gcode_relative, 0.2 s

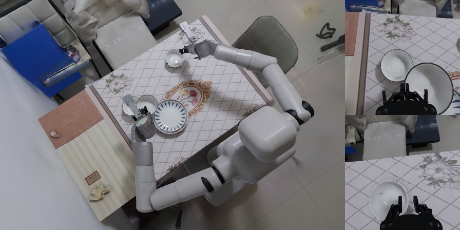R 648 -122 105, 54 4 -84, -7 -99 -9, 27. L 480 301 143, 56 -9 -82, -1 -99 10, 4. Camera 126 336 1497, 17 -12 -98, -58 -81 0

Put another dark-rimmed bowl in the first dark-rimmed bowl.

T1 G91 G1 X0.0 Y0.0 Z0.0 A0.0 B0.0 C0.0 S27.8
T2 G91 G1 X30.9 Y40.8 Z0.5 A1.4 B1.1 C9.9 S0.0
